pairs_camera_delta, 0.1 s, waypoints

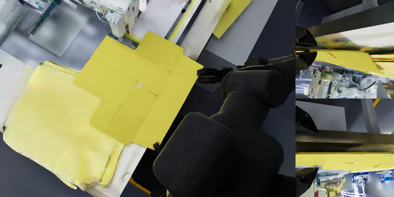R 252 -109 1148, -94 -5 34, -31 -34 -89, 68. L 43 218 1074, -46 -76 46, -30 -35 -89, 10. Camera 1145, 0 -19 -98

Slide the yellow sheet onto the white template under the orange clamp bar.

R: position x=-18 y=+45 z=-12 rotation rx=+1.8 ry=+2.1 rz=+6.6 grip=+1 | L: position x=+0 y=+0 z=+0 rotation rx=-0.1 ry=+0.0 rz=+0.1 grip=-10
